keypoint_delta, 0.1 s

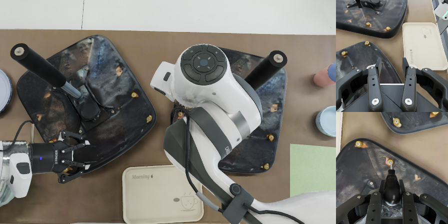R 56 646 121, 0 100 0, -31 0 95, 26. L -209 643 -26, 73 68 4, 5 0 -100, 45. Camera 874, 1 99 15, 100 -1 0

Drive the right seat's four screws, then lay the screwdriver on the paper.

R499500497495500523509501473 L500500500500500505500500496
